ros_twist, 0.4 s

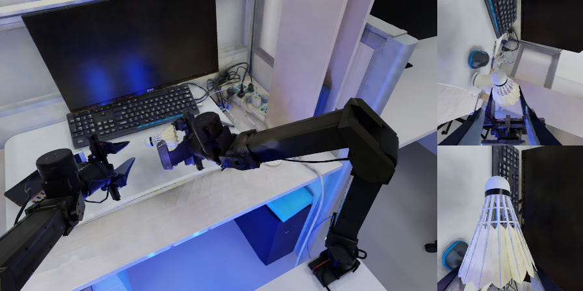R 424 -58 138, 89 26 -37, 38 0 92, 60. L 400 78 160, 56 -80 -23, 36 -1 93, 45. Camera -135 106 688, 62 -32 -72, -46 -89 0

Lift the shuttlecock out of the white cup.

right_twist: {linear: {x: 0.001, y: -0.001, z: 0.000}, angular: {x: 0.00, y: 0.00, z: 0.00}}
right_gripper: {position: 0.058}
left_twist: {linear: {x: 0.000, y: 0.000, z: 0.000}, angular: {x: 0.00, y: 0.00, z: 0.00}}
left_gripper: {position: 0.044}
